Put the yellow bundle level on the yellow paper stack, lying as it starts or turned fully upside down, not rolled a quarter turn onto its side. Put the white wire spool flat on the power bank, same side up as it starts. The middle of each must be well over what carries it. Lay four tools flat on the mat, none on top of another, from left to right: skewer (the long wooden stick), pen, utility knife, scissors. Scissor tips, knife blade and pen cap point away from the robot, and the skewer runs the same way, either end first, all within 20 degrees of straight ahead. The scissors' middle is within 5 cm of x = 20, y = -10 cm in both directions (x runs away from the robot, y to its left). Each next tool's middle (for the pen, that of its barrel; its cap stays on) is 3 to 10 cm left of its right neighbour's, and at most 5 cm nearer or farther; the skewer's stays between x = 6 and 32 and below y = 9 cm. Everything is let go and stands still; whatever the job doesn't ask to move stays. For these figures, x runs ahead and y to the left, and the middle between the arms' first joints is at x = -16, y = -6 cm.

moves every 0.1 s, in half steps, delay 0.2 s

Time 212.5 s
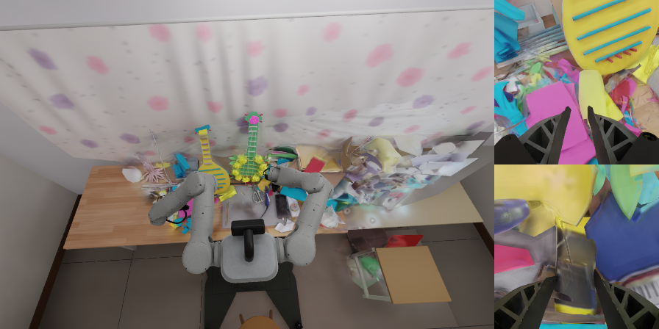C561 R548843397511597522535476590043e578724339 L402810358520579558594500467023e449711338

R520498480498514498490
R526498481496508498490e500480498
R524496486e496474500
R525492493
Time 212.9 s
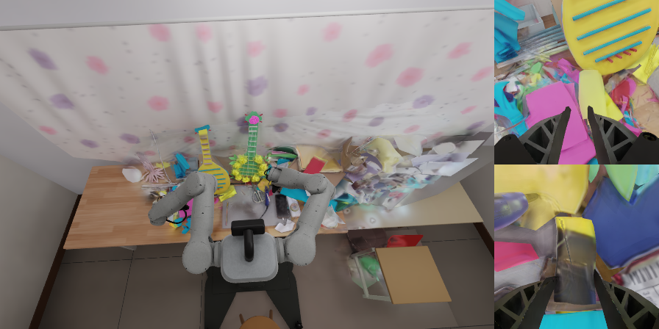C561 R550843393513597519544477587043e581723338 L402810358520579558594500467023e449711338

R515484492
R507474493
R498468496
R494468495e490462497
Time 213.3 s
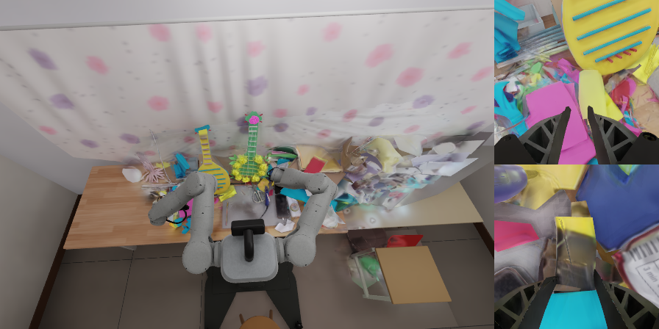C561 R554840392514597520544476587043e581718337 L402810358520579558594500467023e449711338

R491468493e484460498
R490466495
R494480495
R498492500
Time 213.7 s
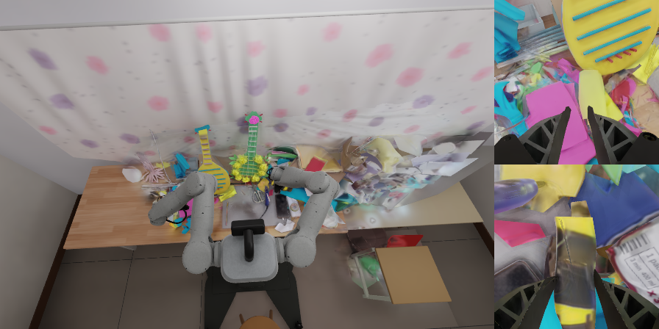C561 R552833390514597519544477587043e580713336 L402810358520579558594500467023e449711338

hold
hold
hold
hold
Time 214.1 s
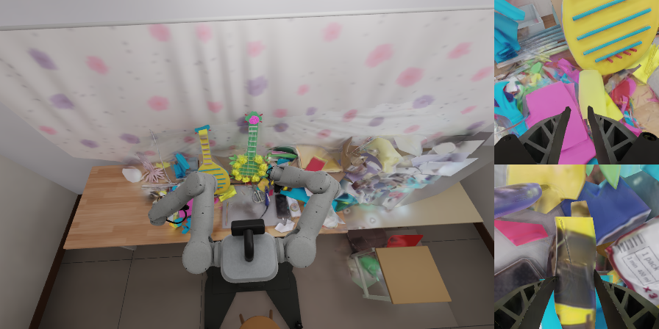C561 R552833390514597520544476587043e580712336 L402810358520579558594500467023e449711338

hold
R476488501504496500490e494492501
R419456503512488501490e474472503
R356420494520478504490e447446504
R330400475524470503490e432430499
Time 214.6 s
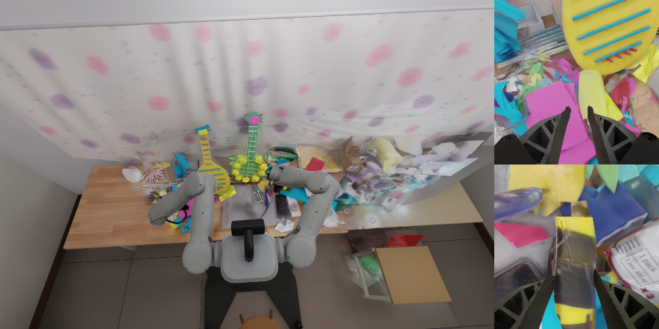C561 R546829390513596523541473587043e577708336 L402810358520579558594500467023e449711338

R346402453525468497490e429428490
R386422443521470492490e437438487
R435452455513480493490e457460487
R474482479504492496490e483482494
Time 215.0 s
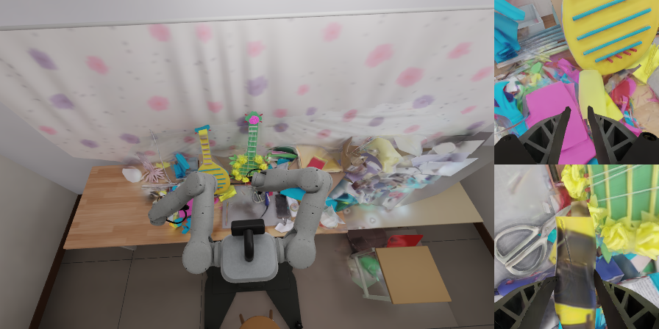C561 R516811383508591541523458588043e567698335 L402810358520579558594500467023e449711338

R494496495
hold
hold
hold
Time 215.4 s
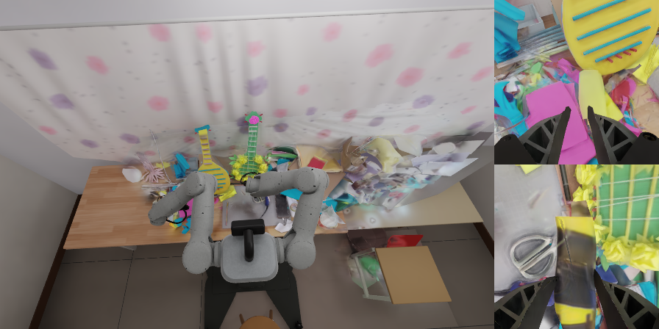C561 R513808381508590543520456588043e562695334 L402810358520579558594500467023e449711338

R490504501502500504490e500504504
R464512500501504512490e497518512
R432526495499512524490e491538523
R406536496498522534490e484556532
R394542490498532540490e482572538
R395546488495542542490e480586538
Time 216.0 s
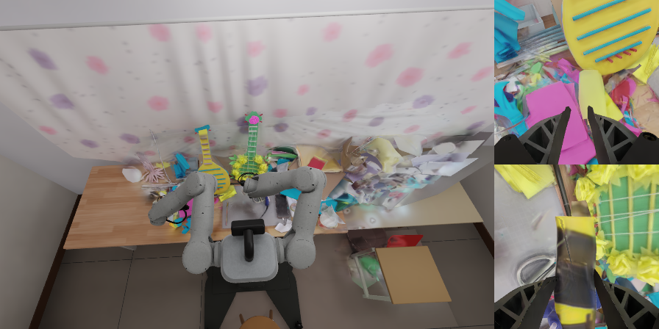C561 R501812381498590544534460585043e561701338 L402810358520579558594500467023e449711338

R410552478490554539490e478596534
R431558470484564534490e477604528
R455566453477570526490e478608520
R479570435470574513490e479608512
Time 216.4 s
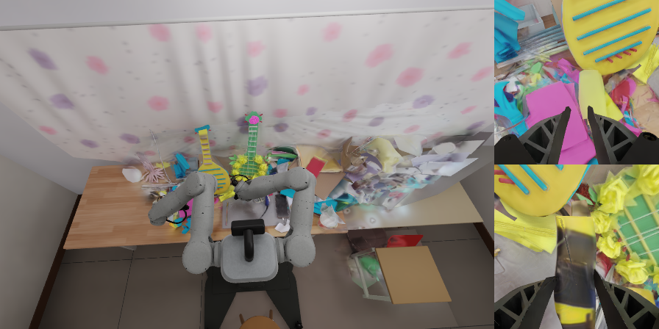C561 R483821378489590542573478564043e557719344 L402810358520579558594500467023e449711338

R495570417465570504490e479602504
R504562406464564498490e482590496
R510550407464552494490e487576493
R507534420471538493490e489558493
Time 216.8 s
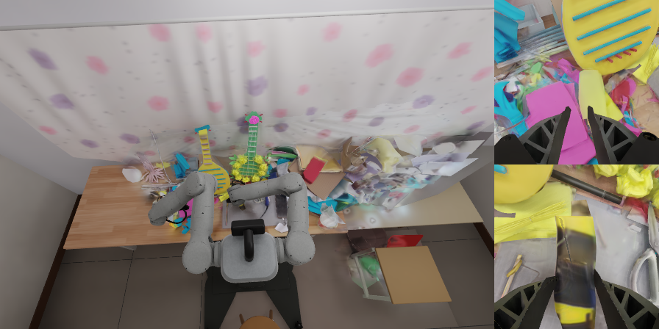C561 R483834362504597523597491522043e553737346 L402810358520579558594500467023e449711338

R505520450481522494490e493536493
R498508478492508499490e496516498
R498504496
hold
